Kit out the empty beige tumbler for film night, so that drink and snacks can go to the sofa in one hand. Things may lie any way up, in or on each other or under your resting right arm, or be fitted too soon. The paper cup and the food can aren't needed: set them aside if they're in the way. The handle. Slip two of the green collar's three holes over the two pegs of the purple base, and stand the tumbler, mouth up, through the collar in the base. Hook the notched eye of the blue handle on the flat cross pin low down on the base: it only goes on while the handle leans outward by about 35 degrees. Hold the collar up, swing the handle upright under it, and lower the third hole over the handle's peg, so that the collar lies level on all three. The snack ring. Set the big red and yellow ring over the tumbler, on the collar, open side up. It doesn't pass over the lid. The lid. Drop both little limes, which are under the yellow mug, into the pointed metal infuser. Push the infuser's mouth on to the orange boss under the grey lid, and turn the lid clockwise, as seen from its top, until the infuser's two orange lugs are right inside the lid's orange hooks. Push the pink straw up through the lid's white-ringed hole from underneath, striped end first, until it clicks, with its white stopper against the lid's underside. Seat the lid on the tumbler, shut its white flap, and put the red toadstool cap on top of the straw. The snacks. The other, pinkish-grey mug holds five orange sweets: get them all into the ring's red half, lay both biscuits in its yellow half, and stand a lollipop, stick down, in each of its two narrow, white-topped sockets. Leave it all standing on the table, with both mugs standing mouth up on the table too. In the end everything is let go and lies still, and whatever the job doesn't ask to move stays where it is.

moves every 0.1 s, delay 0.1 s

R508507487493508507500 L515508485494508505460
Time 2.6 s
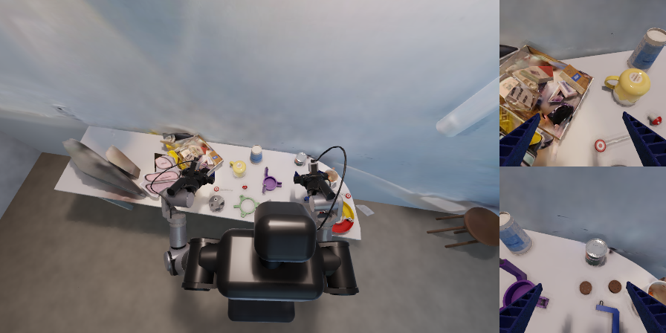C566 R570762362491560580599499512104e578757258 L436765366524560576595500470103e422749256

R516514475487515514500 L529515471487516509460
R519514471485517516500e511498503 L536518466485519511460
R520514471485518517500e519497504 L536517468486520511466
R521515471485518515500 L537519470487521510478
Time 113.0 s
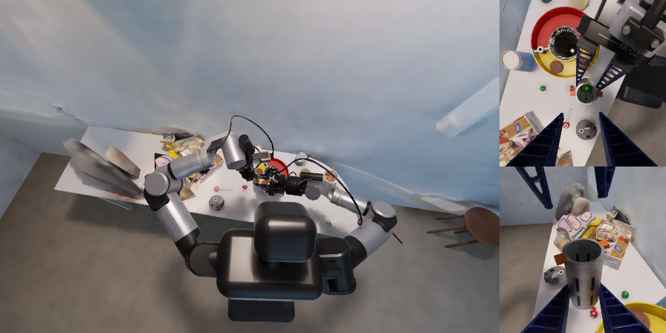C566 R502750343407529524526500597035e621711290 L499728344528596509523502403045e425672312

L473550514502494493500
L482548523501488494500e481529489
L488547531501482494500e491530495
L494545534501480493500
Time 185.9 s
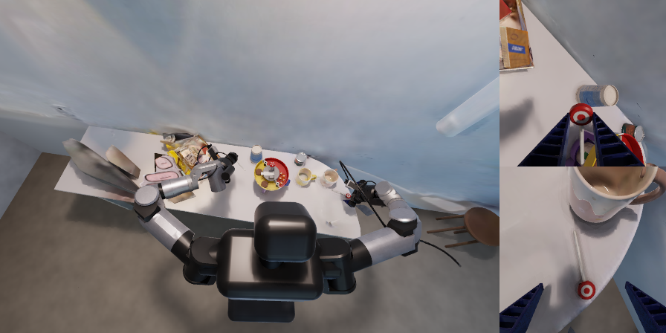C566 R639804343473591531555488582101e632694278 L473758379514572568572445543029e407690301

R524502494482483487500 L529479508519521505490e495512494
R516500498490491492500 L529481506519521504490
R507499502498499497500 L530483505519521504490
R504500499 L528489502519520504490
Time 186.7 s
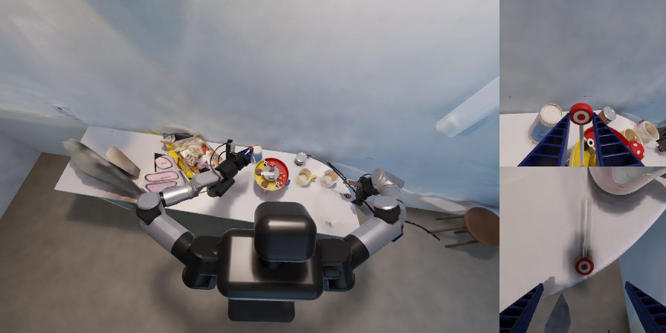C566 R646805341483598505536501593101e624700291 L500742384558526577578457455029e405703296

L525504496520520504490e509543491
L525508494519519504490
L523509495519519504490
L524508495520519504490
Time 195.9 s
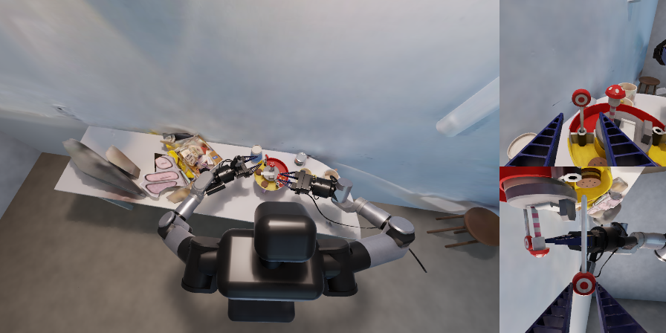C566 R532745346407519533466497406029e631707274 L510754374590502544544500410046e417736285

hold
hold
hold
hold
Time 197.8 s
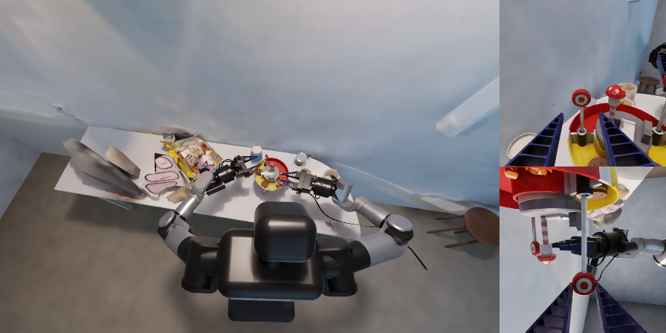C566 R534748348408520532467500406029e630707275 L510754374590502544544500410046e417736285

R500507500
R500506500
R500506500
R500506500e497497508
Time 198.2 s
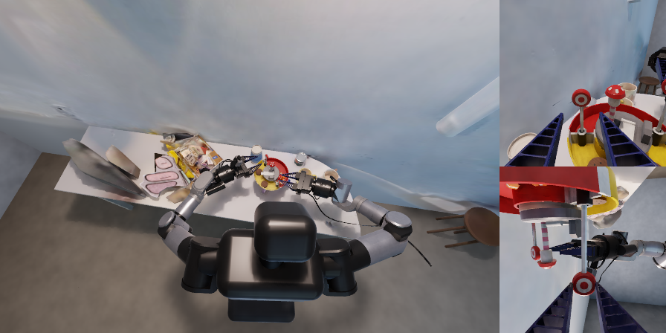C566 R534751348408520532467500406029e630705278 L510754374590502544544500410046e417736285

R500507499e497496509
R500506499
R500506500
R500506500
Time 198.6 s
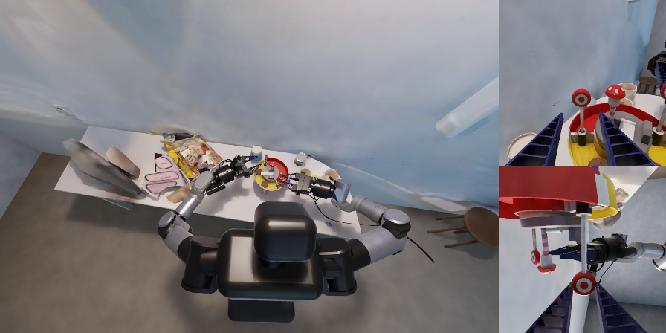C566 R534753347408520532467500406029e629704280 L510754374590502544544500410046e417736285

R500506500
R500504500e498498505
R500502500e498497505
hold
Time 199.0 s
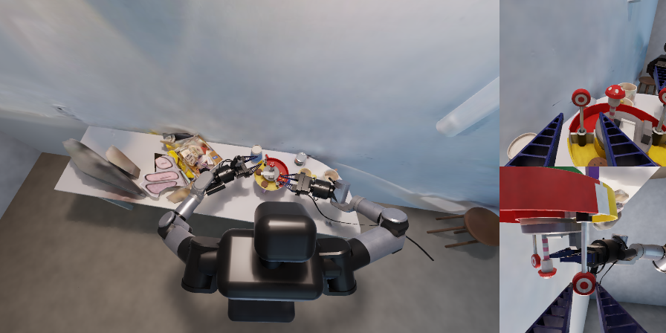C566 R534755347408520532467500406029e628705281 L510754374590502544544500410046e417736285

hold
hold
R500500500500500500519
R500500500500500500519
R500500500500500500517
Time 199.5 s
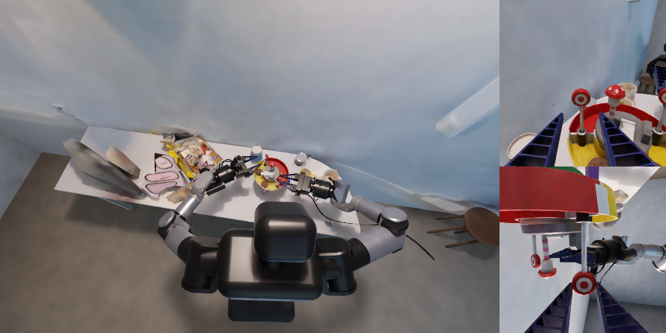C566 R534755347407520532467500406037e628704281 L510754374590502544544500410046e417736285

hold
hold
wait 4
R516495494
R532490489
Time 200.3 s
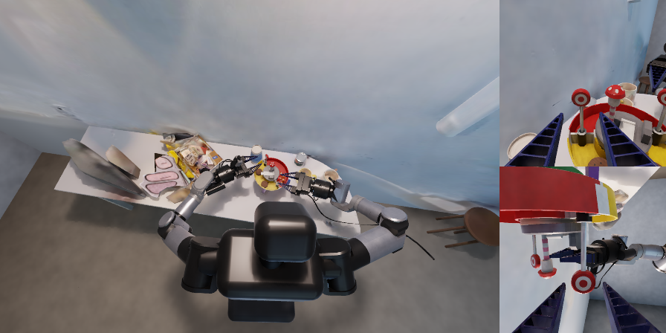C566 R535755347407520532467500405047e629703280 L510754374590502544544500410046e417736285

R544490489
R547491490
R551493492
R551494491
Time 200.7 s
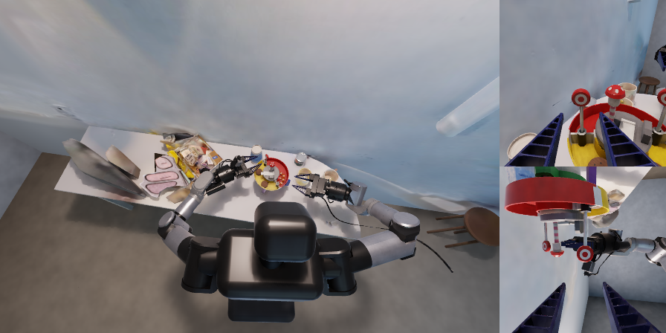C566 R552750342407519532468500405047e633696275 L510754374590502544544500410046e417736285

R551495492
R551495492
R531498495
R511502499
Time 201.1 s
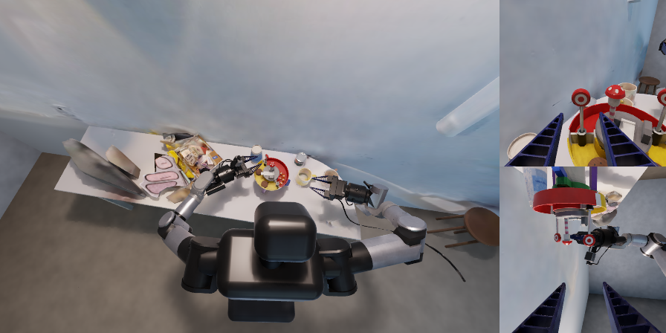C566 R572747339407520532467500406047e634692271 L510754374590502544544500410046e417736285

hold
hold
hold
hold
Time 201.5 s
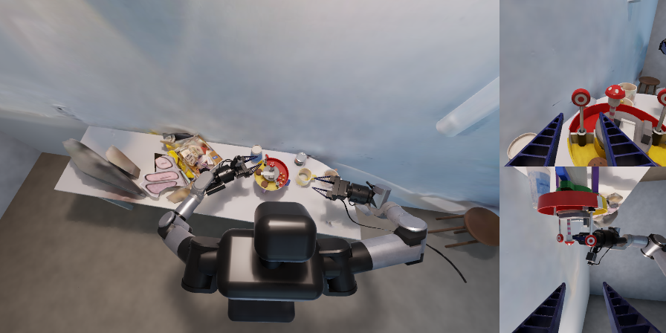C566 R573747339408520532467501406047e634692271 L510754374590502544544500410046e417736285

hold
hold
hold
hold
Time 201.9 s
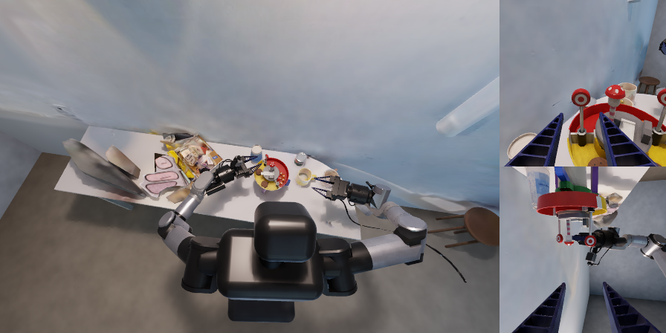C566 R573747339408520532467500406047e634692271 L510754374590502544544500410046e417736285

hold
hold
hold
hold
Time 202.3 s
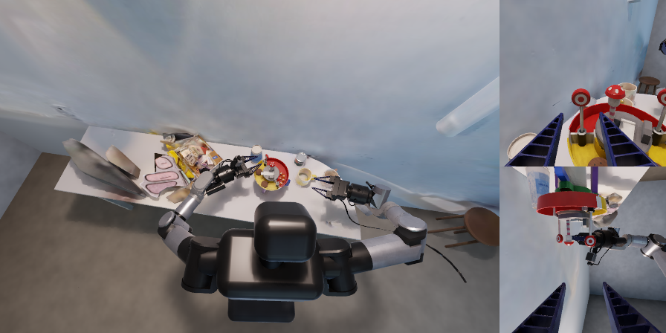C566 R573747339407520532467500406047e634692271 L510754374590502544544500410046e417736285

hold
hold
hold
hold
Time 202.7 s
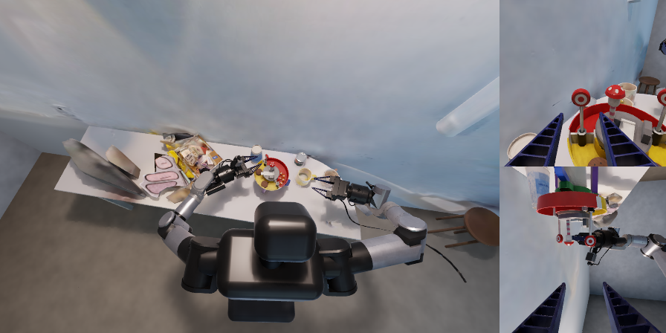C566 R573747339407520532467500406047e634692271 L510754374590502544544500410046e417736285

done
